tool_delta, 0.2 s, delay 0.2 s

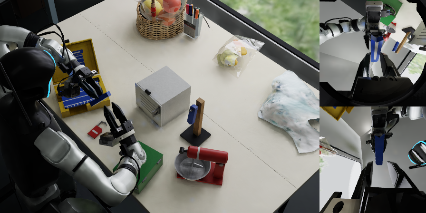R -148 995 837, -47 -57 67, -52 -44 -73, 33. L -185 980 874, 69 31 -66, 51 43 74, 20. Camera 1200, 0 76 65, 100 0 0

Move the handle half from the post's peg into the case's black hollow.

R500500498500500500500 L500500500500500500489
